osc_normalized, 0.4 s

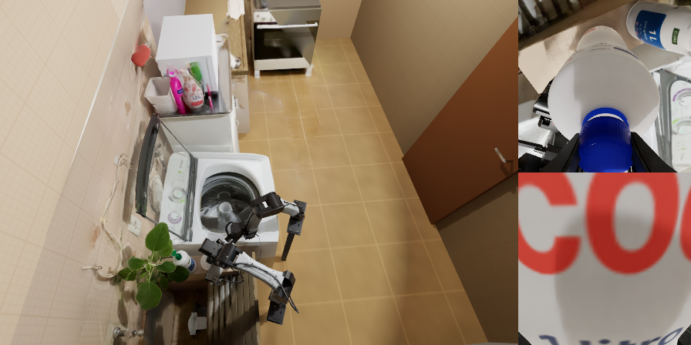R 361 158 617, 41 91 6, 86 -40 32, 77. L 318 172 743, 35 -9 -93, 94 5 34, 30. Camera 59 395 1939, 14 -50 -85, -96 -27 0

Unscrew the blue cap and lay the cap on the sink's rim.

[0.006, -0.003, 0.001, 0.007, 0.012, -0.010, -0.10, -0.036, 0.008, 0.126, 0.004, -0.054, -0.009, 0.70]
